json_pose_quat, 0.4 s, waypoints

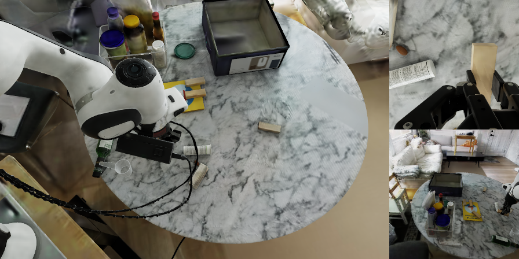R 477 -114 83, 4 2 -100, -43 90 0, 25. Camera 300 -388 774, 35 29 -89, 64 -77 1
{"arm": {"position": [0.477, -0.114, 0.083], "rotation": [0.019, -0.223, 0.975, 0.004], "gripper": 0.025}}

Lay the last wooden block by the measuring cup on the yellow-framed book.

{"arm": {"position": [0.609, -0.062, 0.070], "rotation": [-0.002, -0.396, 0.918, 0.000], "gripper": 0.000}}
